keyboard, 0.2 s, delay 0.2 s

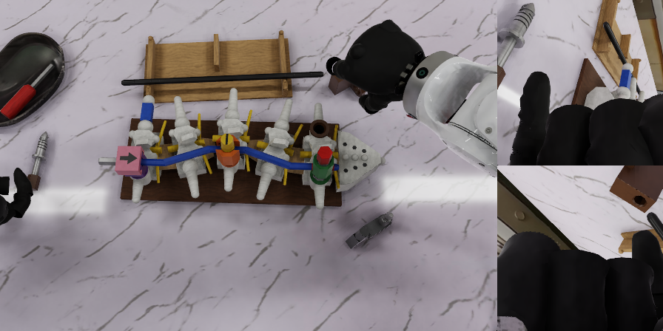R 150 606 355, -14 98 9, 39 14 -91, 29, tips -18 -122 208, -9 -157 202, -24 -125 103, -9 -127 94, 10 -120 89. L -371 638 232, -6 70 71, 100 0 8, 29, tips -7 140 197, -1 170 190, -15 136 94, 0 135 82, 16 127 79. Camera 700, -2 93 36, 100 2 0

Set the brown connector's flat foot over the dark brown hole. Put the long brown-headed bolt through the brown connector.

R> d3 f7 w7 q2 l5 z4 L> r1 x1
